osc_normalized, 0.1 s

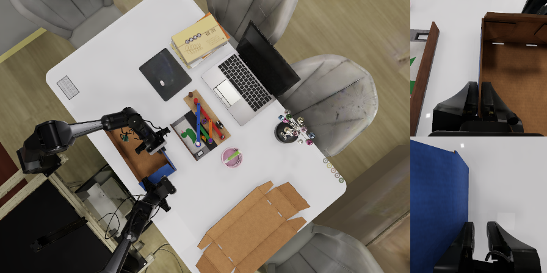R 309 -124 34, 23 10 -97, -4 -99 -11, 16. L 411 4 31, -4 -63 -77, -100 8 -2, 2. Camera 533 -142 1063, 6 7 -100, 77 -64 0

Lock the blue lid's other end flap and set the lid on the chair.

[0.009, -0.019, -0.023, -0.027, -0.009, 0.000, 0.64, 0.000, -0.003, 0.005, 0.000, 0.000, 0.000, 1.00]
